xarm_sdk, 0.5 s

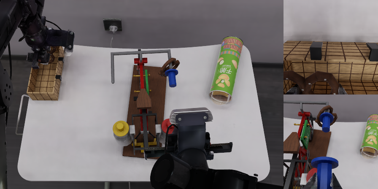R 220 -89 236, 87 6 -50, 7 -100 0, 17. L 499 292 74, 0 0 -100, -100 1 0, 44. Camera 2 0 866, 42 0 -91, 0 -100 0
right.set_servo_cartesian([219.6, -88.5, 236.4, -179.8, -60.3, 3.8])
right.set_gripper_position(161)
left.set_servo_cartesian([498.7, 292.0, 74.5, -180.0, 0.1, -90.3])
left.set_gripper_position(426)

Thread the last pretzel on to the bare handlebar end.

right.set_servo_cartesian([219.5, -88.6, 236.4, -179.8, -60.3, 3.8])
right.set_gripper_position(0)
left.set_servo_cartesian([457.4, 249.4, 154.7, -176.1, -22.6, -64.4])
left.set_gripper_position(0)
